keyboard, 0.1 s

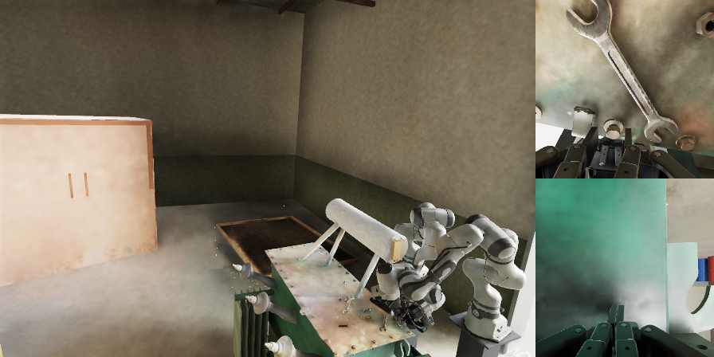R 672 1140 1276, -87 21 -44, 45 0 -89, 3. L 663 1073 1271, 32 93 20, -52 0 85, 32. Camera 1097, 0 26 97, 100 0 0

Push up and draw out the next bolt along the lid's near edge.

R> r1 L> f1 x4
